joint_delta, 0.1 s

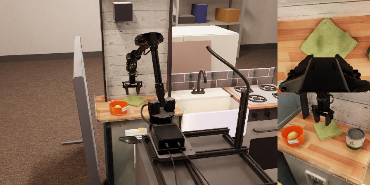R joints 11 25 8 1 59 13, 351 63 59, 0 0 -100, -4 -100 0, 40. Camera -921 231 561, 92 -14 -37, -16 -99 -1

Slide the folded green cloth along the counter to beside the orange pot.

R482539473498498483499
